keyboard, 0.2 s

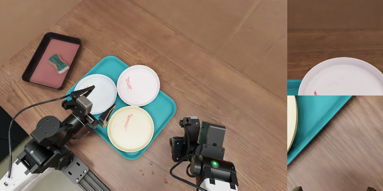R 115 654 81, -26 89 38, 97 24 8, 42. L -136 579 214, 64 10 76, 76 4 -65, 94. Camera 761, 0 93 36, 100 0 0

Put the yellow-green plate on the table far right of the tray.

R> a8 f4 w12 k3 q3 j2
